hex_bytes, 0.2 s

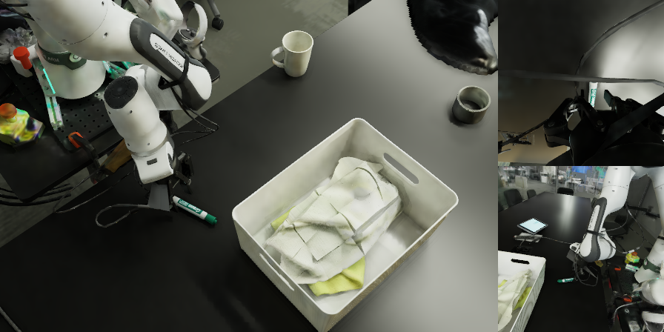R -159 1070 606, 23 97 -13, 52 -1 86, 51. Camera 1101, 0 84 55, 100 0 0

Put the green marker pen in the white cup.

7FF7FF8078008008006EC
